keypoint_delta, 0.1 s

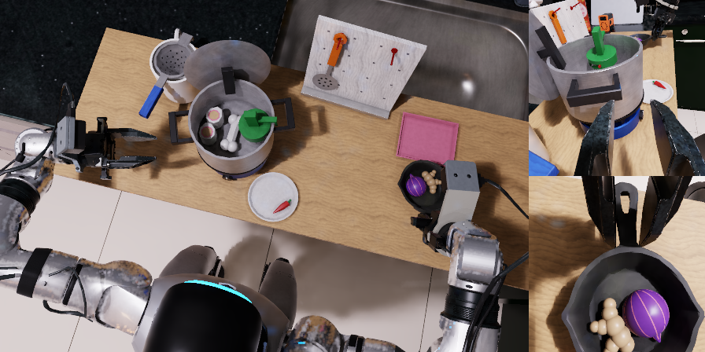R 285 793 124, 0 92 40, -100 -1 3, 20. L -183 692 222, 100 1 2, 1 7 -100, 29. Camera 848, 0 97 25, 100 0 0

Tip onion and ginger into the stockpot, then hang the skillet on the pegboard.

R500496502485498505524499504 L500500500500500496500500505
